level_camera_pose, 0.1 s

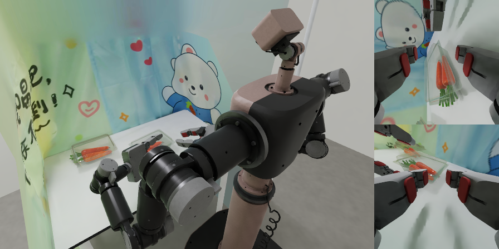R -38 702 889, -84 37 39, 38 -11 92, 53. L -138 705 816, 42 30 86, 14 91 -39, 106. Camera 795, 0 56 83, 100 0 0
R491675472416537539538489592053 L465676454542530586514591461106

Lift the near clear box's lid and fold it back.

R491675472416537539538489592051 L464675456544528585517591461106
